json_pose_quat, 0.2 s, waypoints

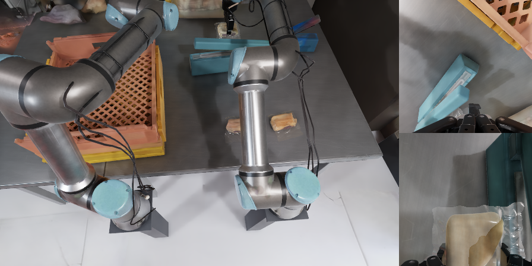R 858 -175 149, -1 0 -100, -100 -4 1, 70. L 677 92 327, 32 -39 -87, 77 64 0, 0. Camera -189 21 942, 48 -1 -88, -6 -100 -2
{"right": {"position": [0.858, -0.175, 0.149], "rotation": [0.002, 0.720, -0.694, -0.003], "gripper": 0.070}, "left": {"position": [0.677, 0.092, 0.327], "rotation": [0.233, 0.411, 0.874, -0.111], "gripper": 0.000}}

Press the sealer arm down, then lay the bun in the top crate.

{"right": {"position": [0.838, -0.175, 0.105], "rotation": [0.052, 0.718, -0.692, -0.052]}, "left": {"position": [0.723, 0.005, 0.270], "rotation": [0.228, 0.449, 0.855, -0.121]}}
